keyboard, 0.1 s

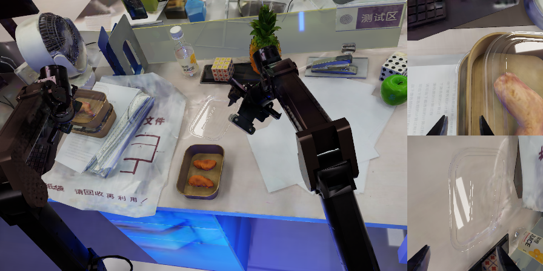R -82 745 655, -62 73 29, -65 -68 33, 52. L -576 663 644, -48 79 39, 37 -22 90, 23. Camera 834, -20 77 60, 97 24 0

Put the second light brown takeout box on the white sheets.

R> x1 L> d1 f4 w2 x9
